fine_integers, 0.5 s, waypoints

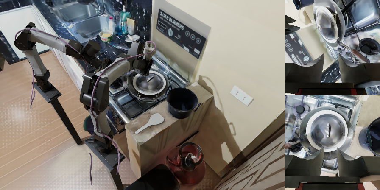R 428 -199 197, 74 6 -67, 7 -100 -2, 34. L 325 -26 175, 43 -61 -67, -38 55 -74, 39. Camera -155 -727 926, 47 44 -77, 69 -73 0
42835,-19940,19709,-28284,-829,-12607,3406,32529,-2560,17514,-7970,25379,-11268,3880

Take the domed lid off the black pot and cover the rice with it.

42958,-19441,20304,-27852,-819,-12818,3371,32537,-2564,17492,-7972,25380,-11265,4000
